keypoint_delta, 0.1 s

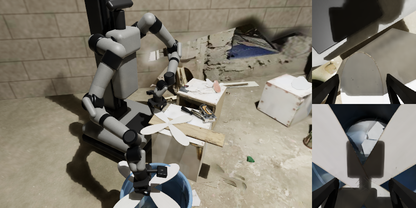R -36 770 479, 26 96 0, -2 1 -100, 66. L 3 728 987, -5 99 9, 86 0 51, 63. Base. Camera 1064, 0 56 83, 100 0 0

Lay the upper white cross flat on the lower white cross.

R499492505497501461499501542 L500500500465500479535500521 B500500500
